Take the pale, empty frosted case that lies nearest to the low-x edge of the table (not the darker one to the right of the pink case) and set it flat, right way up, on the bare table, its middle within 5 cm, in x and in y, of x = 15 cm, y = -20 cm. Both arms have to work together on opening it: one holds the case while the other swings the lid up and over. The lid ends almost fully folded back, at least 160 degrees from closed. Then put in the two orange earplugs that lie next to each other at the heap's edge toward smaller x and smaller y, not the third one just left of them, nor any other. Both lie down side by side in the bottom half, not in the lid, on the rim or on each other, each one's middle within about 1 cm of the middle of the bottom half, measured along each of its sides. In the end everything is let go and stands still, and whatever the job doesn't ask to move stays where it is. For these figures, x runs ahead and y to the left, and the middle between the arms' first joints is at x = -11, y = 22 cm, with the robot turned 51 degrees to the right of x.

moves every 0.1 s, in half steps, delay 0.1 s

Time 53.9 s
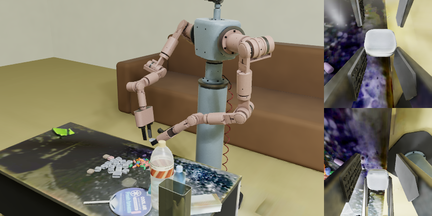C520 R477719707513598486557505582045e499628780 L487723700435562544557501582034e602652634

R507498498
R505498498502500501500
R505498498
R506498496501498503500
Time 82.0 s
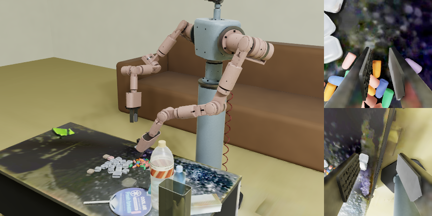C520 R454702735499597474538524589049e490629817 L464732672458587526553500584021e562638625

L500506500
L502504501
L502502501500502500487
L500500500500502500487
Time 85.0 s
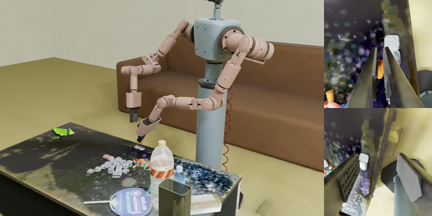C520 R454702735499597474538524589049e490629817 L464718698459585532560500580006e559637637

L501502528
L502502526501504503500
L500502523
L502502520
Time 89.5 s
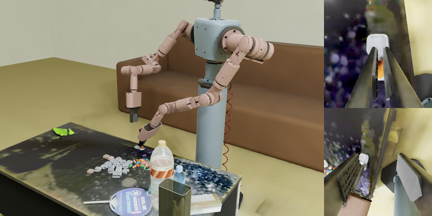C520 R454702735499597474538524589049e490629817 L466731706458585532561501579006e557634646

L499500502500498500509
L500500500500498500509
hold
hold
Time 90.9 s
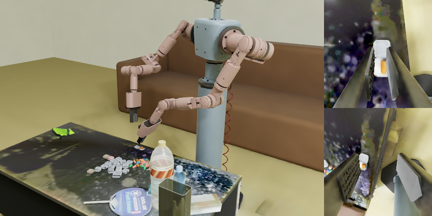C520 R454702735499597474538524589049e490629817 L464723704457584532560500580021e558636641

L502494471498494499508e516512491
L502492471500494500500
L502490471501494498500
L500492470499494497500
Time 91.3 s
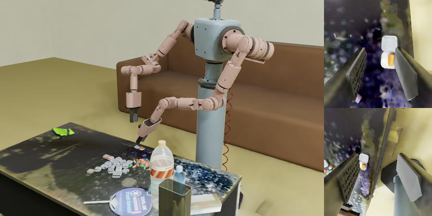C520 R454702735499597474538524589049e490629817 L465720699456585529556501583036e561638638

L499494472498494499500
L500494470500494500500
L500496468501494498500
L500496468499494497500
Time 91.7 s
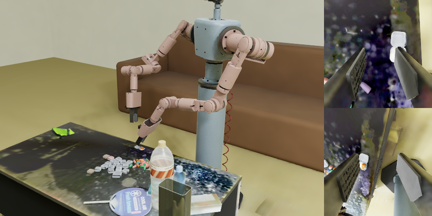C520 R454702735499597474538524589049e490629817 L465719693456585527553501585036e562639635

L500494470498494499500
L500494470500494500500
L500498470500494500500
L500498468499494497500
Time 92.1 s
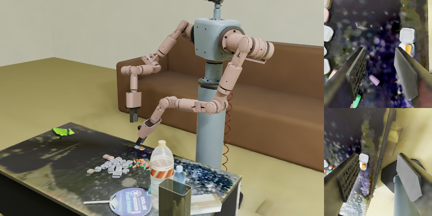C520 R454702735499597474538524589049e490629817 L465718687455586525549500587036e564640632

L500498468499494497500
L498496470498494499500
L499496468498494499500
L500496470500494500500
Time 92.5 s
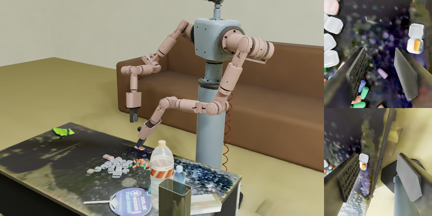C520 R454702735499597474538524589049e490629817 L465717681455587523546500589036e565640630

L500500470500494500500
L498502470501494498500
L498504470
L497502472498496499500
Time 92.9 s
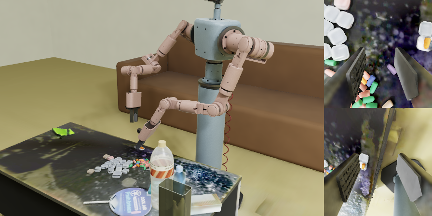C520 R454702735499597474538524589049e490629817 L465717676455587521542500591036e566641627

L497502473
L498502476500496500500
L497502478
L499508485
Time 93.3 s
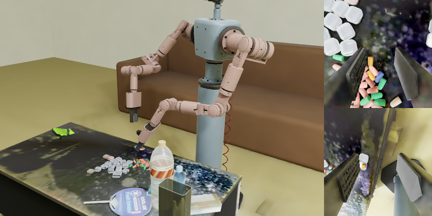C520 R454702735499597474538524589049e490629817 L465718670455587519540500592036e566641625

L499512491
L498514493
L498512495e492494493
L498510495e492494493
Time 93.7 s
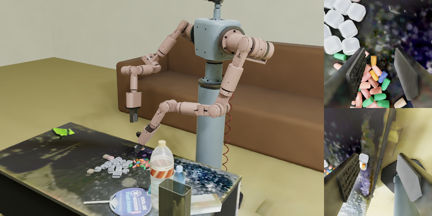C520 R454702735499597474538524589049e490629817 L464720669455587519539500592036e566641624

L498510495
L498510495
L499508496
L499506496
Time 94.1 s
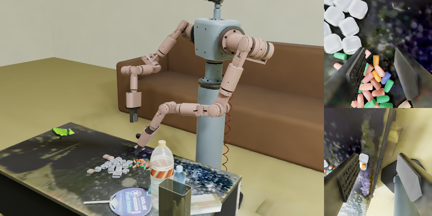C520 R454702735499597474538524589049e490629817 L464722668455587519539500592036e565640623

L499506497
L499506497
L499504497
L499504497
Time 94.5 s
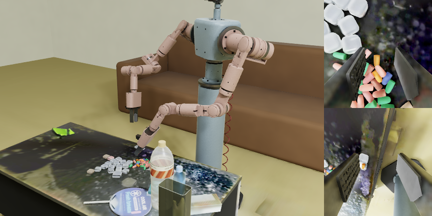C520 R454702735499597474538524589049e490629817 L464723667455587519539500592036e565640623

L499504497
L499504497
L499504497
L499504497
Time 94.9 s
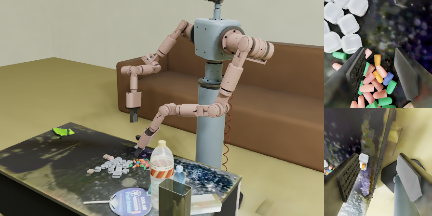C520 R454702735499597474538524589049e490629817 L463724667455587519539500592036e565640623

L499504497
L499504497
L501506498
L499506497
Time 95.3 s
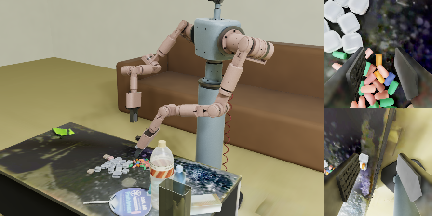C520 R454702735499597474538524589049e490629817 L463725666455587519539500592036e565640623

hold
hold
hold
hold
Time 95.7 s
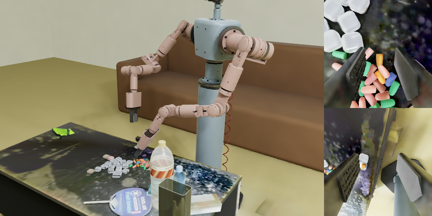C520 R454702735499597474538524589049e490629817 L463726666455587519539500592036e565640623

hold
L499506502500500500484
L497512503500500500484
L494512504500500500494
L497508503
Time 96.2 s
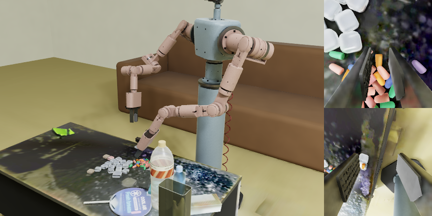C520 R454702735499597474538524589049e490629817 L463727667455587519539500592021e564640624

L497508501
L497508501
L497508503
L497508503
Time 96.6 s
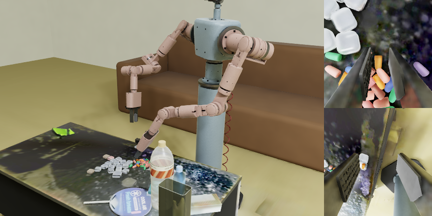C520 R454702735499597474538524589049e490629817 L462729667455587519539500592021e563639625

L495506502
L497504501
L497504501
L500506500e493494495
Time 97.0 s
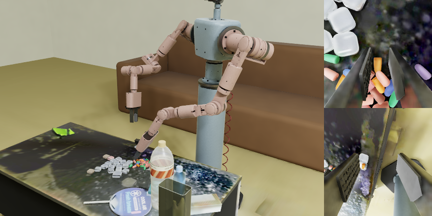C520 R454702735499597474538524589049e490629817 L462730667455587519539500592021e562639626

L500504500
L498504499
L501506498
L500506500
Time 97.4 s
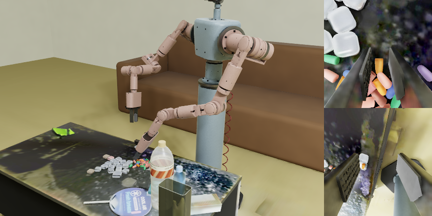C520 R454702735499597474538524589049e490629817 L461731667455587519539500592021e562638625

hold
L500504500
L500504500
L500504500
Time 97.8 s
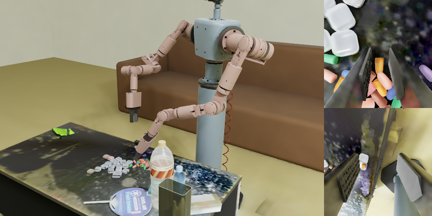C520 R454702735499597474538524589049e490629817 L462732667455587519539500592021e561638626

L500504500
L500506500
L500504500
L500502500500500500488
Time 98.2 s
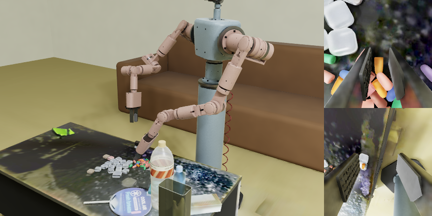C520 R454702735499597474538524589049e490629817 L462733667455587519539500592021e561638626

L500500500500500500488
hold
hold
hold
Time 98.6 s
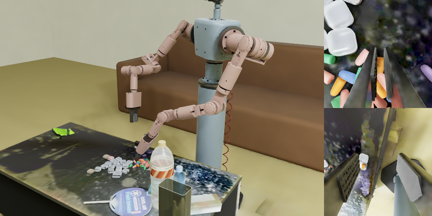C520 R454702735499597474538524589049e490629817 L462733667455587519539500592007e561638626

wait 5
L495472515
L490444530
L494442553500506500500
L503452565501510503500
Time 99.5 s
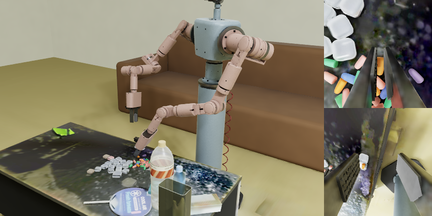C520 R454702735499597474538524589049e490629817 L461727671455587519540500592007e561638627

L504470554501508503500
L507488536500508500500
L505492529500508500500
L503492528501506503500
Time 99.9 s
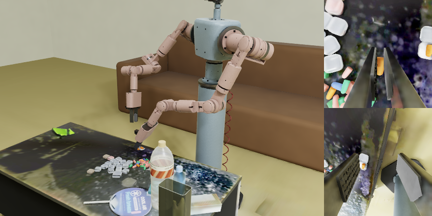C520 R454702735499597474538524589049e490629817 L461721681455587522545500589007e560637629

L505492529501506503500
L504494525502506501500
L504494525500506500500
L503494527500506500500
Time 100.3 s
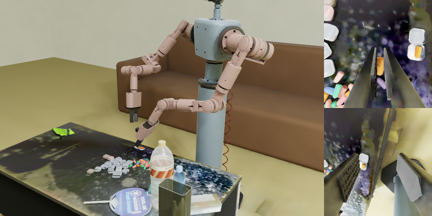C520 R454702735499597474538524589049e490629817 L462720686455586525549500587007e560637631

L504494531501508503500
L504494531501508503500e504502518
L505496529502508501500e504502520
L505496527
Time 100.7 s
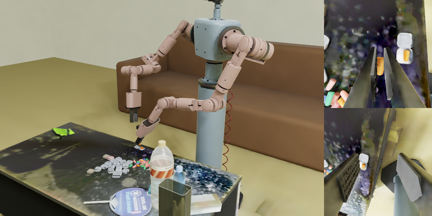C520 R454702735499597474538524589049e490629817 L462718692456585528554501584007e560637633

L504498525500504500500
L505502529499508502500
L505502529501508503500
L503500527502506501500
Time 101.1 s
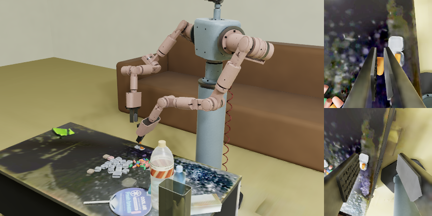C520 R454702735499597474538524589049e490629817 L463718697456585530557501582007e559637636

L504502525500504500500
L503502522500504500500
L502500518502504501500
L501506509
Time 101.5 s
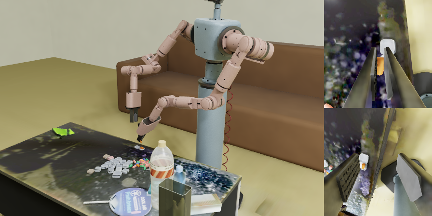C520 R454702735499597474538524589049e490629817 L464719701457585532560500580007e559636638

L502512505
L501514503
L501512503
L501512503
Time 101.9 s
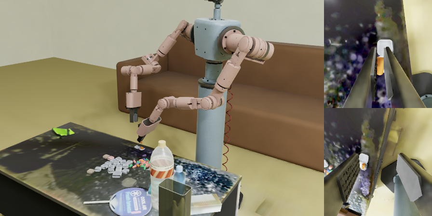C520 R454702735499597474538524589049e490629817 L464721703457584532560500580007e559636639

L501510503
L499508502
L499508502
L499508502
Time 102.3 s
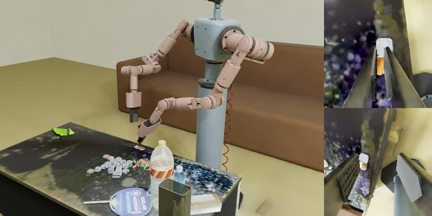C520 R454702735499597474538524589049e490629817 L465723703458584533561500579007e558636640

L501506503
L502506501
L500506500
L500506500
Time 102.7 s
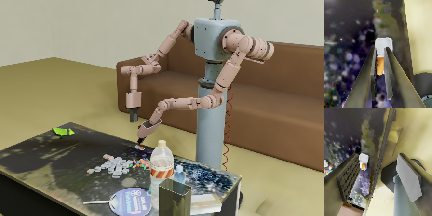C520 R454702735499597474538524589049e490629817 L465724703457584533561500579007e558636641

L499504502
L499504502
L499504502
L500504500
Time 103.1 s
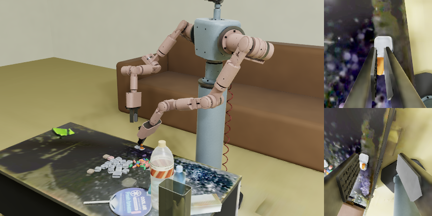C520 R454702735499597474538524589049e490629817 L465725704458585533561500579007e558635641

L502504501
L500504500
L499506502
L499506502
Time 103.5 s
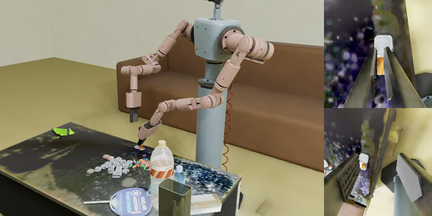C520 R454702735499597474538524589049e490629817 L465726704458585533561500579007e558635642

hold
hold
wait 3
L500502500
L500506500
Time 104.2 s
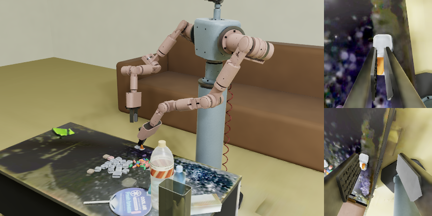C520 R454702735499597474538524589049e490629817 L465727704458585533561500579007e558635642

L500506500
L500506500
L499504502
L499504502
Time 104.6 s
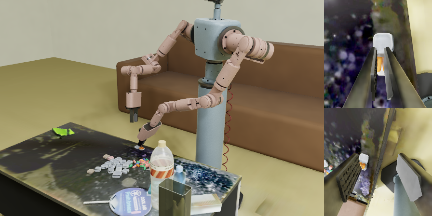C520 R454702735499597474538524589049e490629817 L465728704458585533561500579007e558635642

L499504502
L500504500
L500504500
L499506502
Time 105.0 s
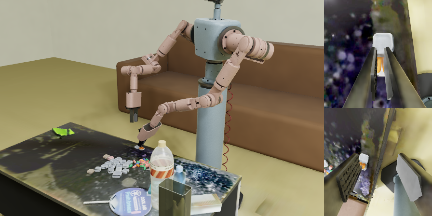C520 R454702735499597474538524589049e490629817 L465729704458585533561500579007e557635643

L499506502
hold
L500504500
L500502500500500500508
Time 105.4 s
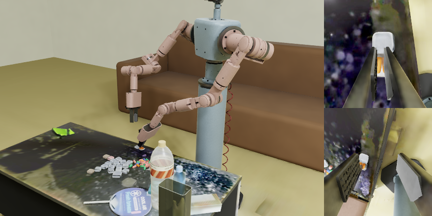C520 R454702735499597474538524589049e490629817 L465730704458585533561500579007e557634644

L500500500500500500508
hold
hold
hold
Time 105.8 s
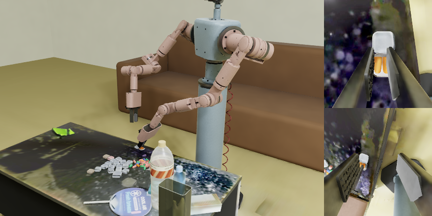C520 R454702735499597474538524589049e490629817 L465731704458585533561500579015e557634643

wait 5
L501466498
L503432497
L517422489500500500540
L528428480498500499540
L535432472498500499540
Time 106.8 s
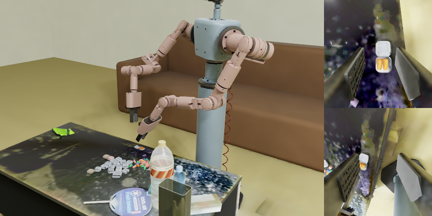C520 R454702735499597474538524589049e490629817 L466716703457584532561500579046e560637638

L538432471500500500528e541526472
L526462481500500500512e529518489
L510492495
hold
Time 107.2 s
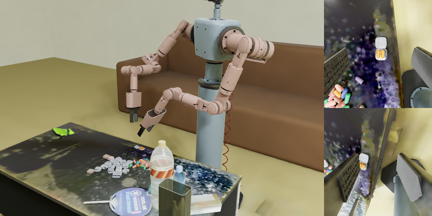C520 R454702735499597474538524589049e490629817 L472706699457584533561501579081e566641634

hold
hold
hold
hold
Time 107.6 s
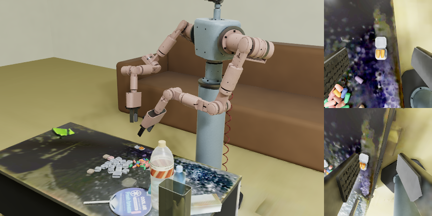C520 R454702735499597474538524589049e490629817 L472706699457584533561501579081e566641634

hold
hold
hold
hold
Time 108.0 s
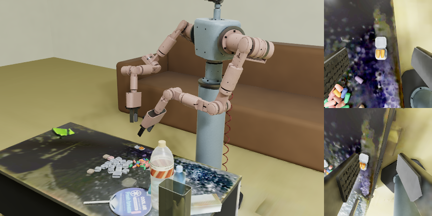C520 R454702735499597474538524589049e490629817 L472706699457584533561501579081e566641634

hold
hold
hold
hold
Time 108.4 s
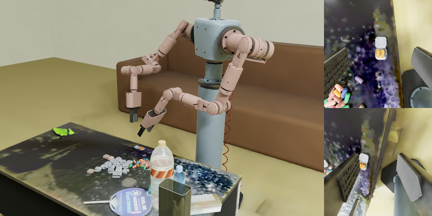C520 R454702735499597474538524589049e490629817 L472706699457584533561501579081e566641634

done
